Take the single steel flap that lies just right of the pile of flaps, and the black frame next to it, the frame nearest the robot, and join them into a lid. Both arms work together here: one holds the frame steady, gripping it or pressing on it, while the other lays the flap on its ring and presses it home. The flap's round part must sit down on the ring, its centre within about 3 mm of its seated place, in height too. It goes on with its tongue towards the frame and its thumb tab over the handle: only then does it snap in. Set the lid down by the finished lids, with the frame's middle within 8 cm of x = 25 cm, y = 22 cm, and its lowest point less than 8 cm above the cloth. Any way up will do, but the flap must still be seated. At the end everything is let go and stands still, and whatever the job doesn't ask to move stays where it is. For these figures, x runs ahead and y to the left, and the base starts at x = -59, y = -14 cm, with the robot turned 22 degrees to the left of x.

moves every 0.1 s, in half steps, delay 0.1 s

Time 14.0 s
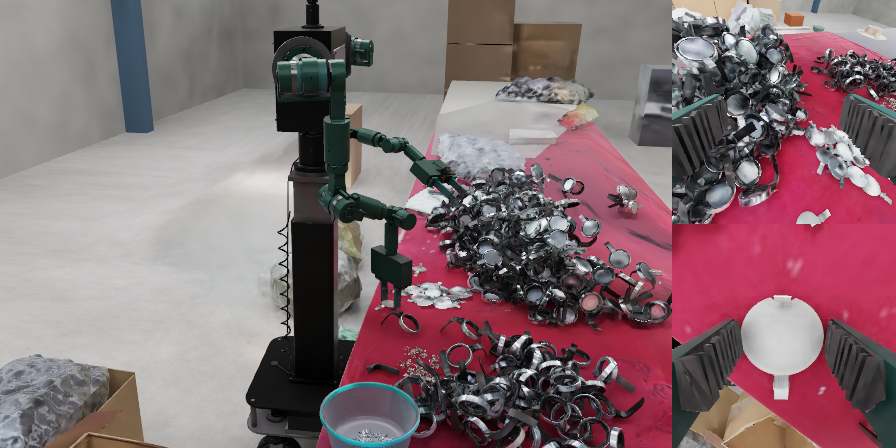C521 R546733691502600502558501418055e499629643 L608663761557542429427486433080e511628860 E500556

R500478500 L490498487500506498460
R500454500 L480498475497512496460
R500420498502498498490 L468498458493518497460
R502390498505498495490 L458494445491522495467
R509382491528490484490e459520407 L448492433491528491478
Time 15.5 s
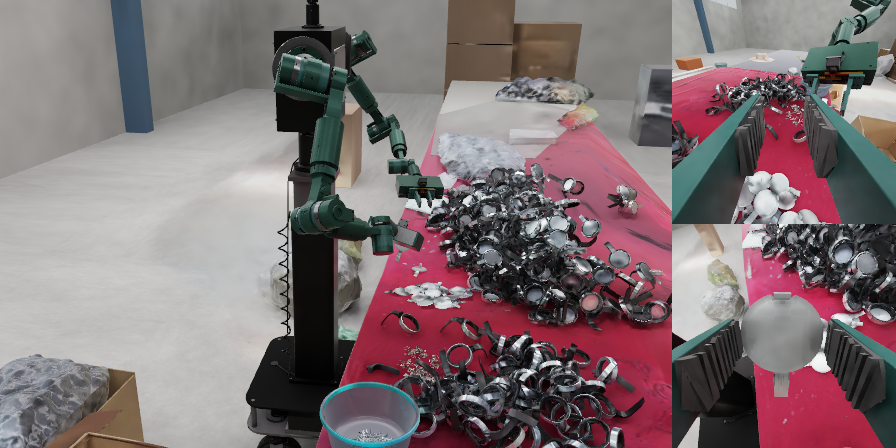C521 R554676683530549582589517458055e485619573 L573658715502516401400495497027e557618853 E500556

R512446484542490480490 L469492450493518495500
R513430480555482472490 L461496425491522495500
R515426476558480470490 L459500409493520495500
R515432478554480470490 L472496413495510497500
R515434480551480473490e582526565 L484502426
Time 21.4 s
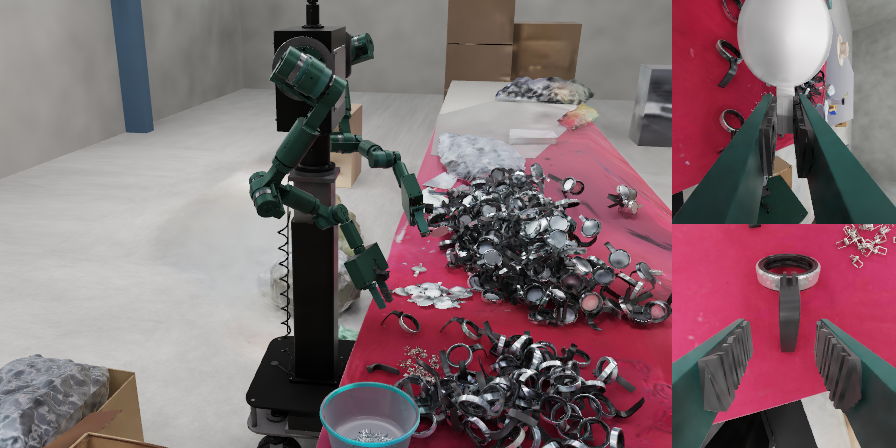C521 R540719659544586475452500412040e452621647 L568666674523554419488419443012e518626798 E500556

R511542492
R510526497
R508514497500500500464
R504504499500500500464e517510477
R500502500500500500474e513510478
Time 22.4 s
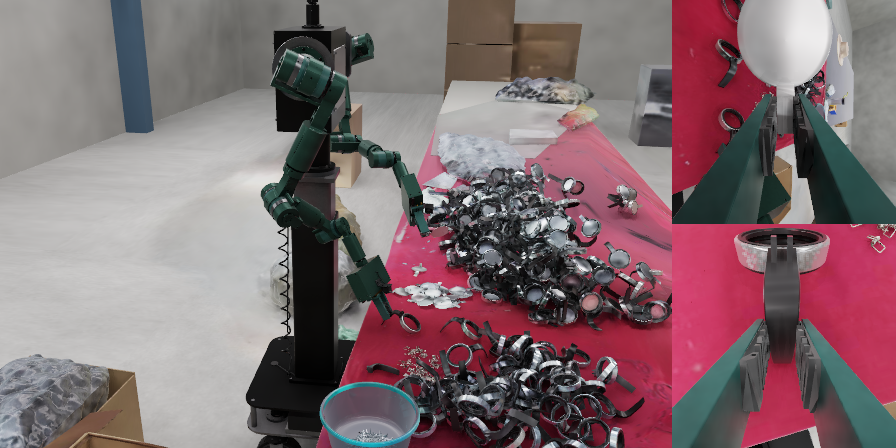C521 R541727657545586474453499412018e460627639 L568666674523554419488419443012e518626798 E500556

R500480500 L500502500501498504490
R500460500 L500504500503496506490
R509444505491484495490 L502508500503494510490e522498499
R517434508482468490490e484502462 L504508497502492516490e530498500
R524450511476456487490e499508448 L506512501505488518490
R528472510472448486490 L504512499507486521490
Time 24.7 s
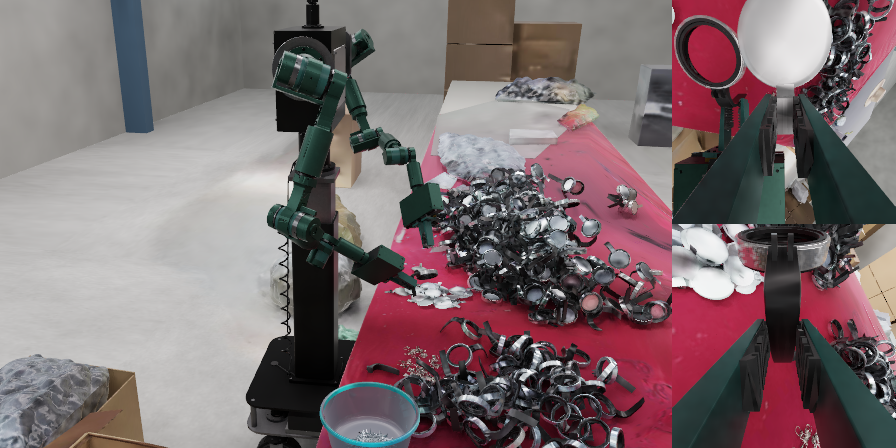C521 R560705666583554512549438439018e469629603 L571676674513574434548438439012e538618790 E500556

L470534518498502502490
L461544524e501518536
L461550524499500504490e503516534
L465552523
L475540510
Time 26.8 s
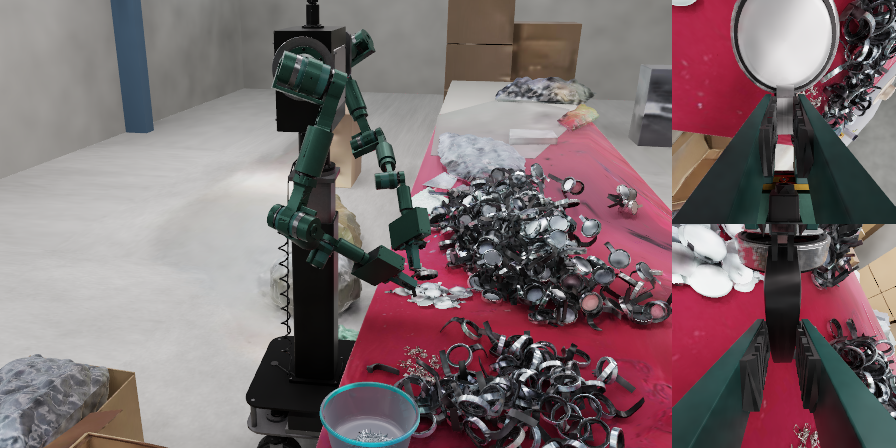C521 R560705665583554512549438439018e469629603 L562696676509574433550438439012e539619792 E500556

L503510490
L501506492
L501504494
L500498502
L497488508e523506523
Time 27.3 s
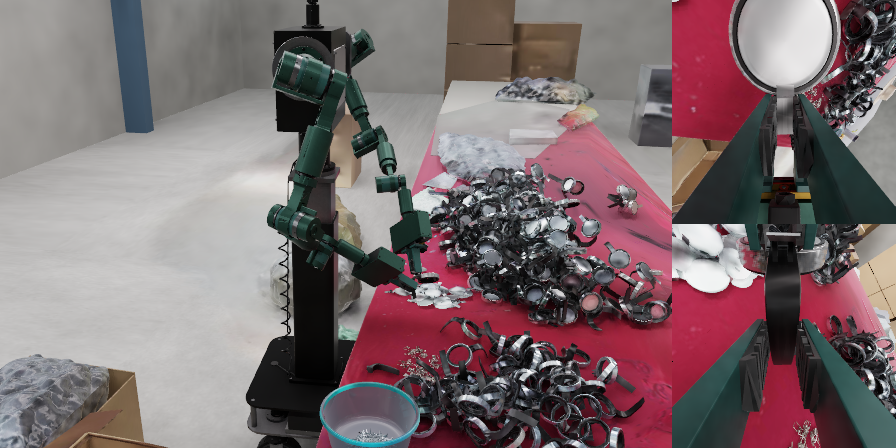C521 R560705664583554511549438438018e469629603 L563698674509574433549438439012e540617789 E500556

L497488510e528504524
L500492512
L501494506
hold
hold
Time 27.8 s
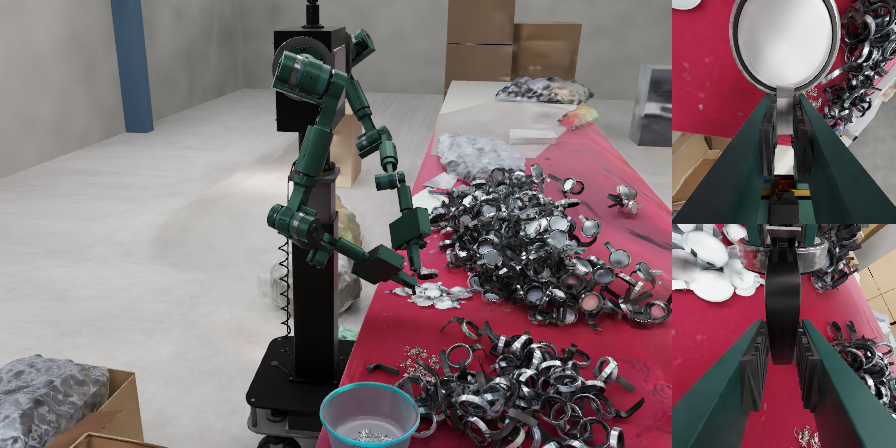C521 R560704667584553513549438439018e469629603 L563696677509574434550439439012e543618793 E500556

hold
L500500500500500500515
L498500500500500500515
L497490508500500500510
L496484515
L489462536
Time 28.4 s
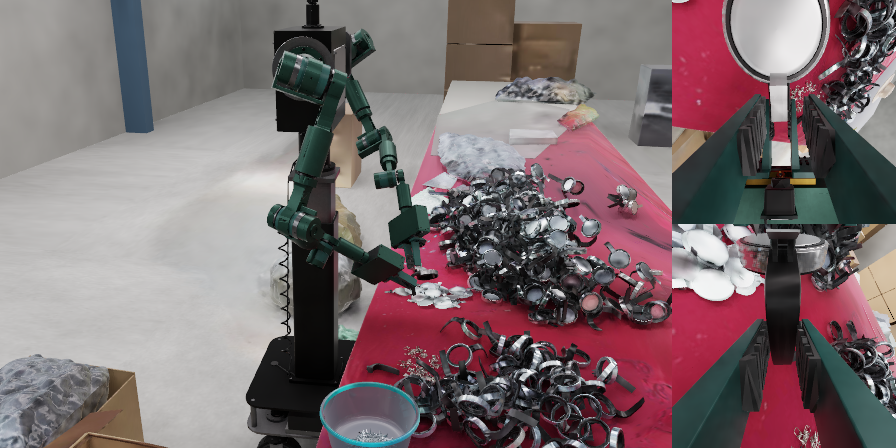C521 R560704666583554513549438439018e469629603 L562693677509574433549438439026e544620798 E500556

L484444559e525524579
R518502499507508505490 L469448577e511528593
R534502499514516512490 L461462592
R556504498523528521490 L464474572
R576506495532540526490 L475490552
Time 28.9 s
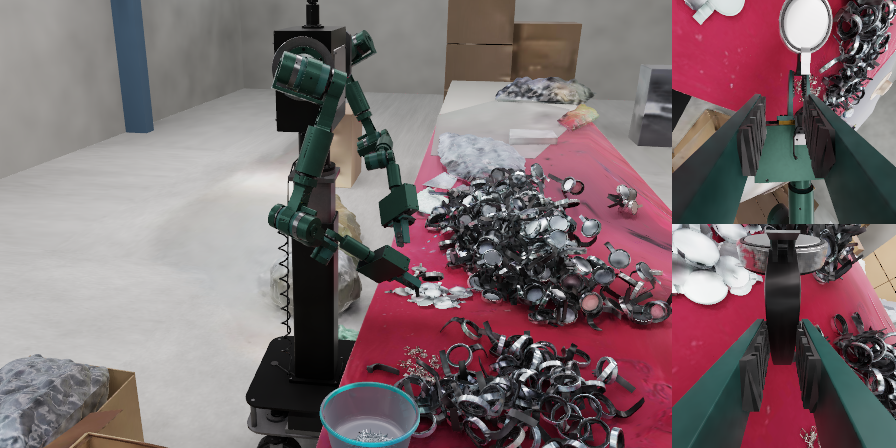C521 R565705666580559509548446431018e471630607 L554682694509574433549438439026e546625814 E500556

R586506496536546529490 L488498528
R591504497537546531490 L499502508
R597510498539548531490
R593520499539548531490e598500565
R585546500532538526490e596492563
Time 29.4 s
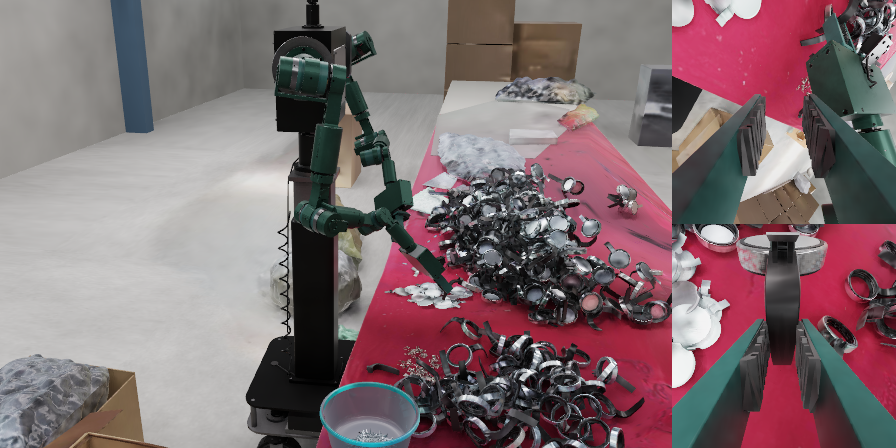C521 R591709664560580500517488402018e489632624 L551681699509574433549438438026e544627820 E500556

R570578498525530521490
R545572502513516508490
R518562501
R510538503
R504524501
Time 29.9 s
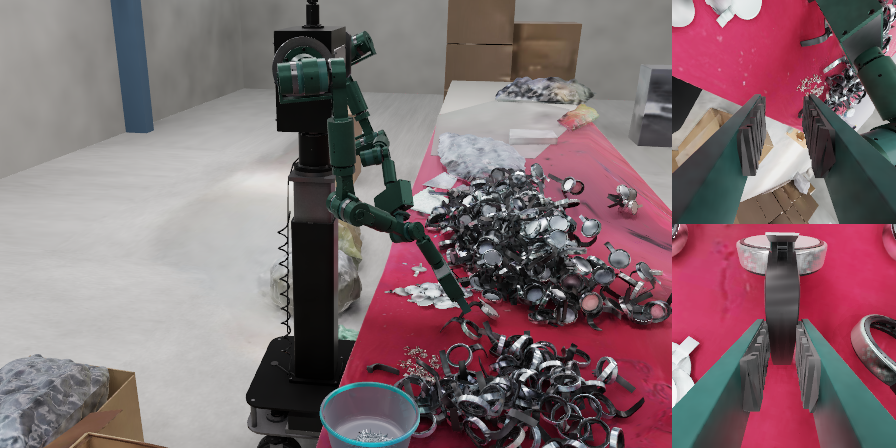C521 R601725664553584502504500400018e505630634 L551681699509574433549438439026e543627820 E500556

R504510501
hold
hold
hold
R500500500500500502520
R500500500500500502520
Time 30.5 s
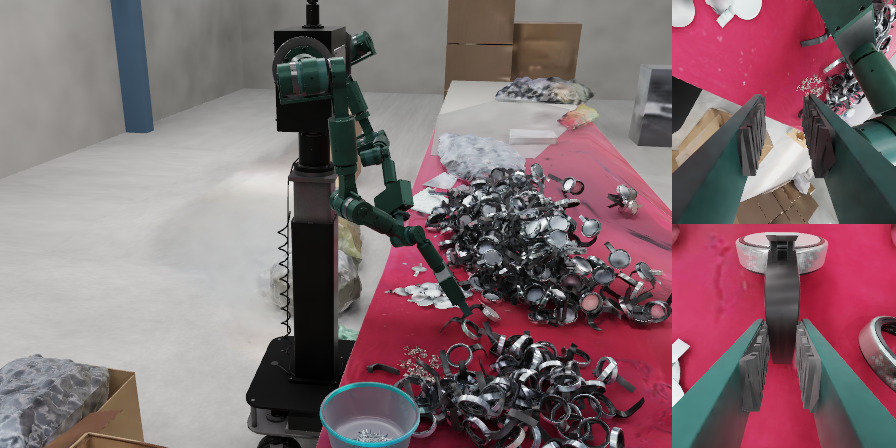C521 R602727664553584502504500400022e506629635 L551681699509574433549438439026e543627820 E500556

R498494500500500500515
R494490499
R484474498
R476462499
R480448499500500500523
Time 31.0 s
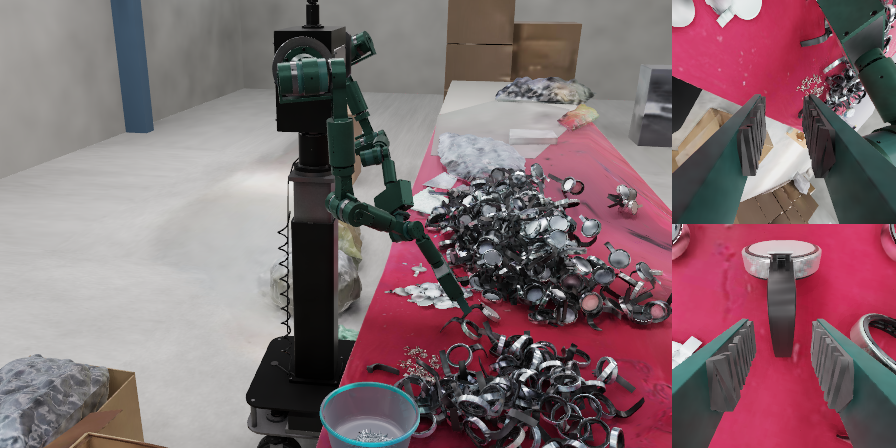C521 R600721664554584502504500400037e503630633 L551681699509574433549438439026e543627820 E500556

R484434498500500500523e461508495
R490448499500500502515e475504506
R496464501
R500482502
R498496502
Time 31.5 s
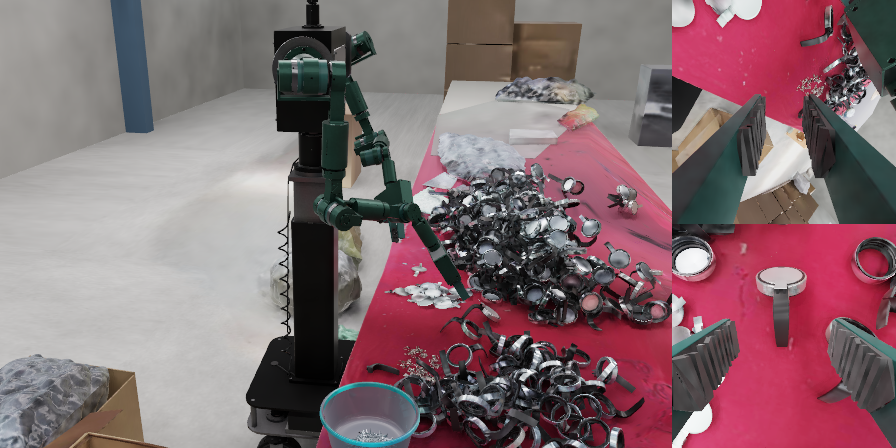C521 R598709664554584502504500400061e496632632 L551681699509574433549438439026e543627820 E500556

hold
hold
hold
hold
hold
hold
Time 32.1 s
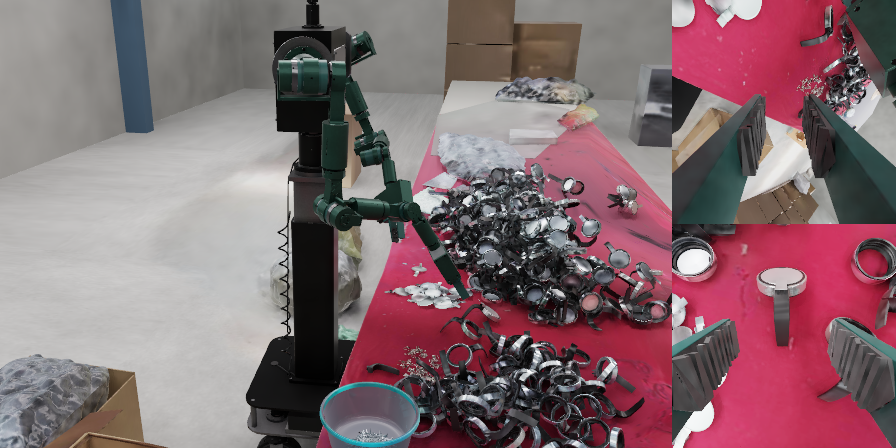C521 R598709664554584502504500400061e496632632 L551681699509574433549438439026e543627820 E500556

hold
hold
hold
hold
hold
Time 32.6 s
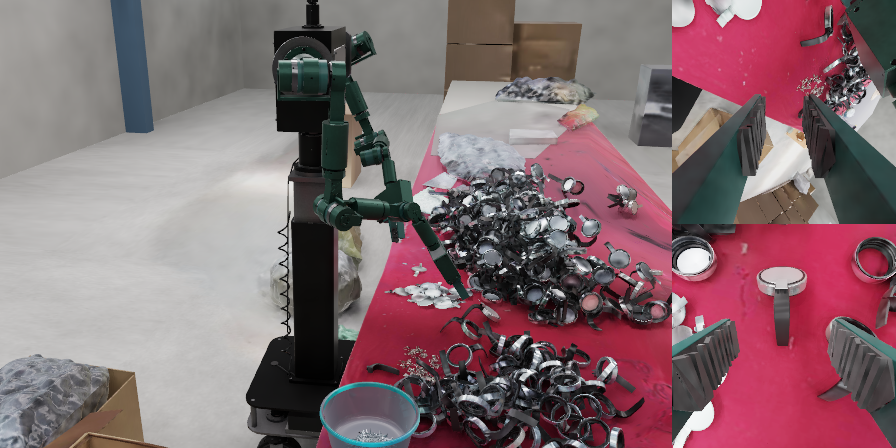C521 R597709664553584502504500400061e496632632 L551681699509574433549438439026e543627820 E500556

hold
hold
hold
hold
hold
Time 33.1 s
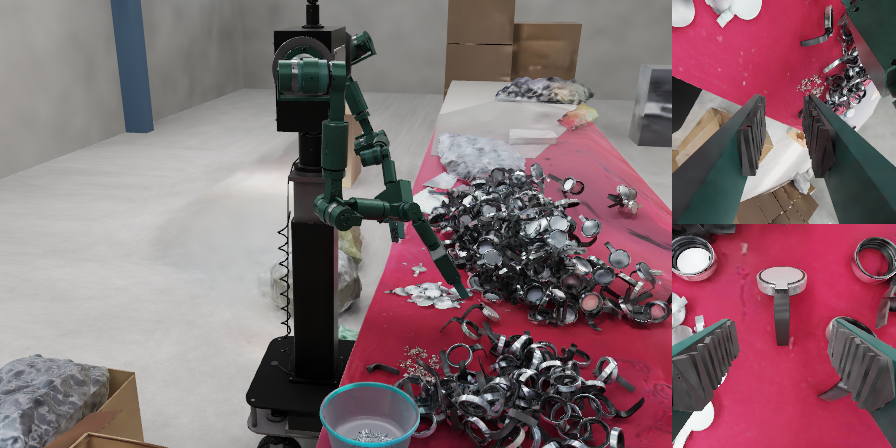C521 R597709664553585502504500400061e496632632 L551681699509574433549438439026e543627820 E500556

done
